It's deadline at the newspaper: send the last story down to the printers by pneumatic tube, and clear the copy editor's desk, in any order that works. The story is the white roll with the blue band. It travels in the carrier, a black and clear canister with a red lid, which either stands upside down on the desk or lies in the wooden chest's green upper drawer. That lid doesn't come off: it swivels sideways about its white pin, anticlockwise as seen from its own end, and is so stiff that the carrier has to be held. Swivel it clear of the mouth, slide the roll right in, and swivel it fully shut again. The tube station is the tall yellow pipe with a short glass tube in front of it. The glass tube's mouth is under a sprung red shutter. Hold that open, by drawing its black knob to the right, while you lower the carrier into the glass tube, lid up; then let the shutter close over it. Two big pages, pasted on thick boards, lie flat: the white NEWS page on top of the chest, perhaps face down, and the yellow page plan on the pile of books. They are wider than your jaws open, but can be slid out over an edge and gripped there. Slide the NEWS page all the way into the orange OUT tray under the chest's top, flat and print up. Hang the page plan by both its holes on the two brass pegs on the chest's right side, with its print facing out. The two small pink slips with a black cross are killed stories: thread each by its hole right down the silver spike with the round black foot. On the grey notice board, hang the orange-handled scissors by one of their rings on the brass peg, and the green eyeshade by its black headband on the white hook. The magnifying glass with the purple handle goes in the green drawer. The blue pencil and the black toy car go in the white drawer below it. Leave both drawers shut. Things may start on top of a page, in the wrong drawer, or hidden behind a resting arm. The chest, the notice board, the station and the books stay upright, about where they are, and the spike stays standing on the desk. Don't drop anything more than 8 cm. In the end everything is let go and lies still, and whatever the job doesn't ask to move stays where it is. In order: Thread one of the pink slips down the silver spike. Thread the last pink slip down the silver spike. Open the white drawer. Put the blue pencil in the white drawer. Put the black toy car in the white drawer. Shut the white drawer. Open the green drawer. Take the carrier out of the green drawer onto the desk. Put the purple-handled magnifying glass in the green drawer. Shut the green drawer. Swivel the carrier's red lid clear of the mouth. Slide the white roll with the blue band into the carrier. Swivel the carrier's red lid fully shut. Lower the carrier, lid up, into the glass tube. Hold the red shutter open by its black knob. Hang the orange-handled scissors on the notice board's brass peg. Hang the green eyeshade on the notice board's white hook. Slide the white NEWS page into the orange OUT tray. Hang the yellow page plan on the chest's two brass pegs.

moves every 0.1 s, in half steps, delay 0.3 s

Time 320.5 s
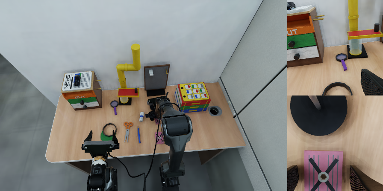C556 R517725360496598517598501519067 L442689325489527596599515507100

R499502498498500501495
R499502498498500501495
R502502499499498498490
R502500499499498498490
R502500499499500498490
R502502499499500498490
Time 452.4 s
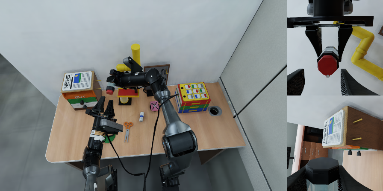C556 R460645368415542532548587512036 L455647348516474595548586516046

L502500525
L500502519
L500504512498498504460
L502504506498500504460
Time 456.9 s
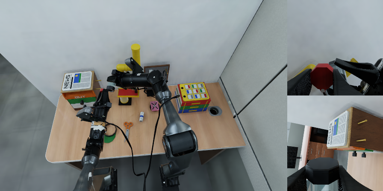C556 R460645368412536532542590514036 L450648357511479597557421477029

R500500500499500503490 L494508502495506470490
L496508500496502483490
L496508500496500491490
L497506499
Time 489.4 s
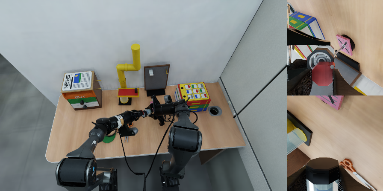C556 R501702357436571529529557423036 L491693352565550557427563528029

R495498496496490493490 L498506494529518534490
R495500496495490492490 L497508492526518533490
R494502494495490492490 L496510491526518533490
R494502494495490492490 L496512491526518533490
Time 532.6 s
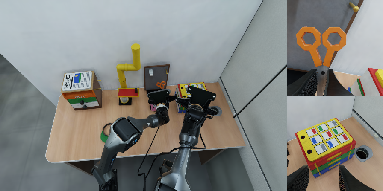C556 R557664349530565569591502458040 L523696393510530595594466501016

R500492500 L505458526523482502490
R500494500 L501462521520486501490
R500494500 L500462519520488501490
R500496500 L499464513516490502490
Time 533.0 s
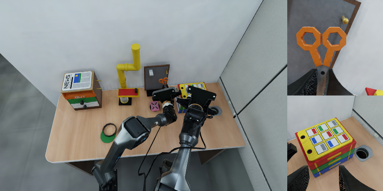C556 R557664349530565570591502459040 L526694398499518598594468507016

L499464513516490502490
L500464514517488501490
L500464514517488501490
L498468511514490500490
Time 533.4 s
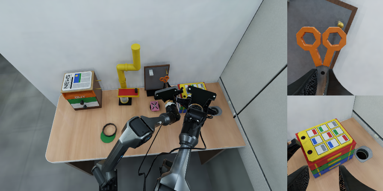C556 R557663349530565570591502459040 L527693400495513599594468509016

L496470505510494501490
L494470502507496500490
L494468502507498500490
L494468502507498500490
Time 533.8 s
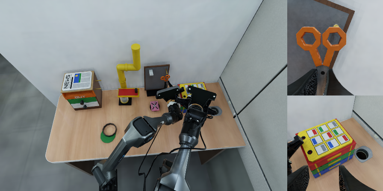C556 R557663349530565570591502459040 L528692402491508599594468511016

L494468502507498500490
L494470502507498500490
L497474502506498498490
L498480501
L499490503
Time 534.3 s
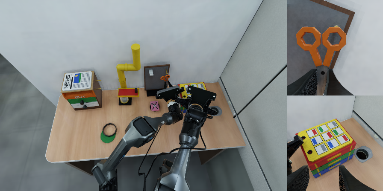C556 R557663349530565570591502459040 L527691402490507599594468512016

hold
hold
hold
hold
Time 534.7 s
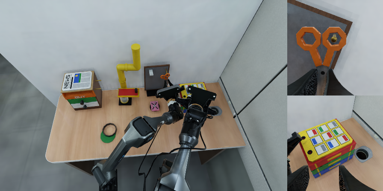C556 R557663349530565570591502459040 L527688402489505599594467512016

L498504504
L498506508
L499508510
L499512510
L499516513
L500516512
L501514516
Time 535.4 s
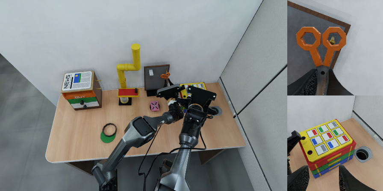C556 R557663349531564570591502459040 L527688403489504599594467511016

L501512521
L501514523
L502514522
L501516521
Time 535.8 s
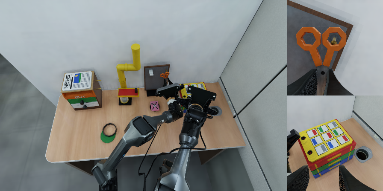C556 R557663349531564570591502459040 L527688405489504599593466512016

L501518521
L501518521
L501518521
L501516516
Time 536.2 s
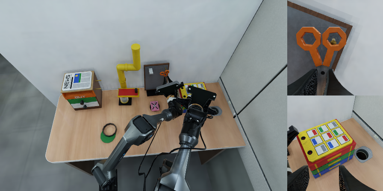C556 R557663349530564570591502459040 L527688409489504599594467512016

L501516509
L505516504
L504512502
L504512502
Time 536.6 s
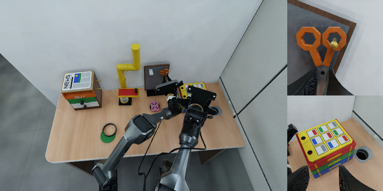C556 R557663349530564570591502459040 L526689411489504599594467512016

L504514502
L502512503
L502512503
L501508502
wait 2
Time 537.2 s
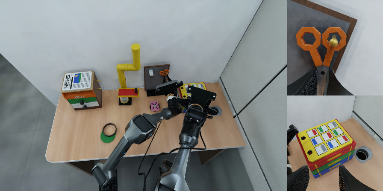C556 R557663349530564570591502459040 L527690411489505599594467512016

hold
L500500500500502500530
L502500499500502500530
L500502486500500500521
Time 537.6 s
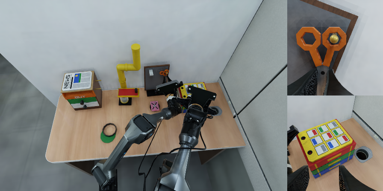C556 R557663349530564570591502459040 L527690411490505599594467512016

L501504473
L501504450
L506498429
L501494421497502499500
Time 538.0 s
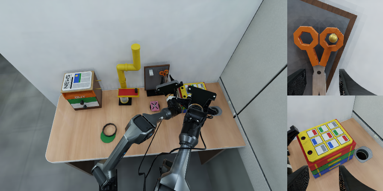C556 R557663349530564570591502459040 L526691410490506599594468511044

L492492424493504500500
L463488438484512501500
L441484450478518500500
L430490455474522500500
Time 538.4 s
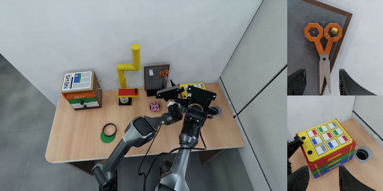C556 R557663349530564570591502459040 L527691399493507599595470509044

L427494457474524500500
L426500455475522502500
L427502454475522502500
R487508499502500506500 L428502451475522502500
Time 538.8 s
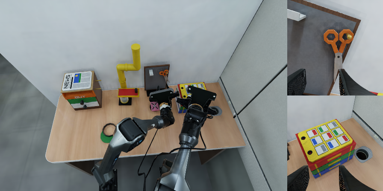C556 R557663349530564570591502459040 L517688391503520598596471503044

R475516497500498512500 L428504451478522502500
R450530497501498523508 L429502449481520503500
R433538496499498532508 L429502449481518503500
R422546493497498540510 L429500449482516505500
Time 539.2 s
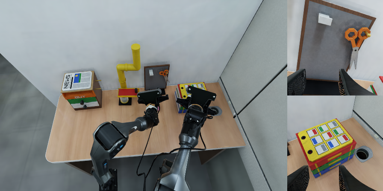C556 R556664348529565570591503459040 L505687384515534593596471495044

R419548493494498542507 L429500449483516504500
R415548491491498544509 L430500447484514505500
R414548489489498543506 L429502446485512507500
R413546487488498544508 L429502446484508508500
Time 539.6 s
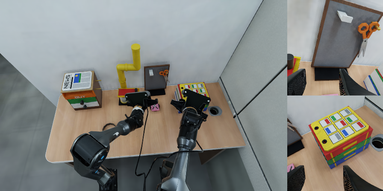C556 R546670348516569570589520460053 L492686376523543588595472489044

R415544486486498545506 L430504443485506510500
R414542484482498545509 L431506442485502510500
R412542486479498545506 L432508439485500510500
R409542485474500545508 L434508438485498510500
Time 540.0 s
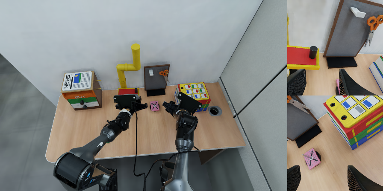C556 R533677347499574567583538459064 L480685368526550583596474486044

R409542485472500545506 L434508435483494511500
R410540482469500544509 L436510434484492513500
R410538482466500543506 L433510434485488514500
R410536482462502541509 L435510433488488515500
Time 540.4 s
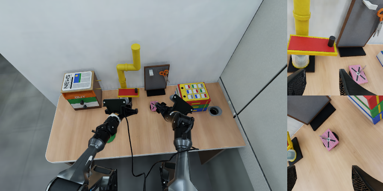C556 R519682345481577561572553455075 L469684358523556579597478487044

R410532482461502539506 L437508431487486513500
R410528482458502539509 L438508430488486515500
R412524486460502538506 L438506430489484517500
R411518488459502536508 L449506443492486513500
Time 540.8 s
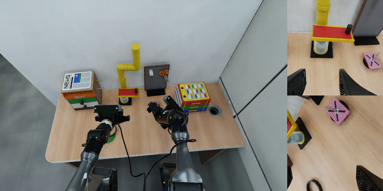C556 R506688343463581547559559444087 L458683348513563577599487494044

R411516491457502533506 L459506455492488510500
R411516491456502531500 L468506461494490509500
R411518491454504528500 L472506464497490509500
R411520491453504526500 L476506470497492509500
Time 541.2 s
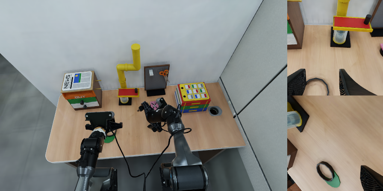C556 R491692342447580528545555429098 L447683337500567575600496503044

R411520491451504524500 L479506475496492505500
R412524493450504523500 L483506480497494502500
R410526494449504521500 L485506481497494502500
R410530494450504518500 L495504489
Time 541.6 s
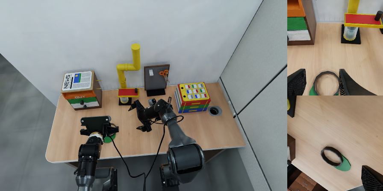C556 R480696343438578514536544418098 L443682333494566575600502507044

R417530494453504516500 L501504494
R440520491464502511500 L503504498
R450518489470500510500 L506502498
R455516489472500509500 L506502498
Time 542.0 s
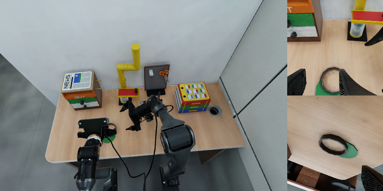C556 R467701344432573498529525408098 L441682331490567573599503510044

R456518491474500507500 L504504500
R460514490476500506500 L502504499
R467510490480498506500
R474508489483498504500
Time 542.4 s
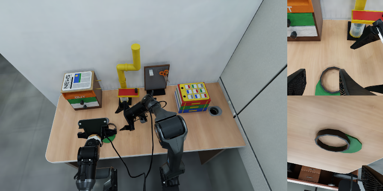C556 R460705344429570490527514405098 L441682330491567573599503510044

R475506487484498505500
R475506487484498505500
R475506487484498505500
R475506487485498503500
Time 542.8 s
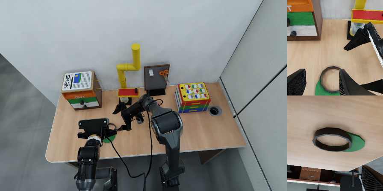C556 R456708345428568486525507404098 L442682330491567573599503510044

R482502488488496503500
R487498487491496504500
R490496488492496503500
R490496488492496503500
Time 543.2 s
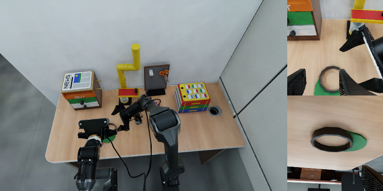C556 R454709345428567484525504403098 L442682330491568573599502510044

R491496489492496503500
R492496488492496503500
R493498490494496502500
R496498493
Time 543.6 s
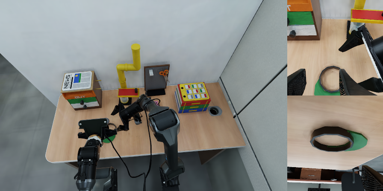C556 R454709345427567483525503403098 L442682330491568573599502510044

R498500497
hold
hold
hold
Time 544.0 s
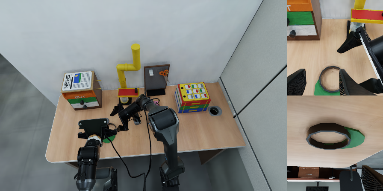C556 R453708343427565480526500404098 L442682330491568573599502510044

R493510497
R490520495
R478536493
R474548493
R480544494
